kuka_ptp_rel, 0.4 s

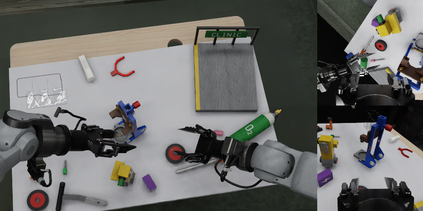R joints -11 23 -59 112 44 -9 -5, 433 -72 83, 44 68 -59, 89 -43 17, 60. L joints -61 -36 118 -108 71 -19 -30, 412 68 216, 6 -76 -64, 72 48 -50, 61. Camera 107 29 1270, 35 -5 -94, -14 -99 0

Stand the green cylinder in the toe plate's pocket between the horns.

R: PTP_REL {A1 5.12, A2 -2.36, A3 -0.08, A4 -0.88, A5 -4.51, A6 -4.33, A7 -10.37}
R: GRIP(59.9)
L: PTP_REL {A1 -3.90, A2 0.02, A3 -0.98, A4 -1.75, A5 -3.33, A6 -7.63, A7 -1.77}
L: GRIP(60.0)
